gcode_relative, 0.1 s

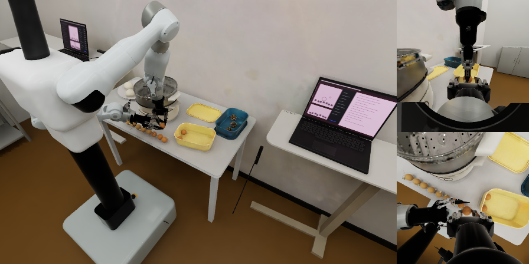R 390 -132 122, 0 0 -100, 53 -85 0, 36. L 391 -133 116, 51 -81 -31, -85 -53 0, 62. Camera -252 -836 913, 61 42 -68, 57 -82 0

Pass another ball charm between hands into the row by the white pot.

T1 G91 G1 X0.0 Y0.0 Z0.0 A0.0 B0.0 C0.0 S23.7
T2 G91 G1 X0.3 Y0.0 Z0.0 A0.0 B0.0 C0.0 S24.1
